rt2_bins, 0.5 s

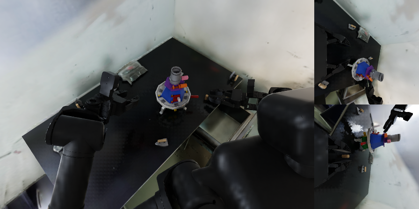R 438 -74 45, 53 80 -26, 83 -55 0, 30. L 415 337 181, 62 -53 -58, -65 -76 1, 50. Camera -29 326 767, 54 -12 -83, -21 -98 1

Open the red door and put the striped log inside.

0 133 135 126 128 128 128 173 128 128 128 128 128 128 119
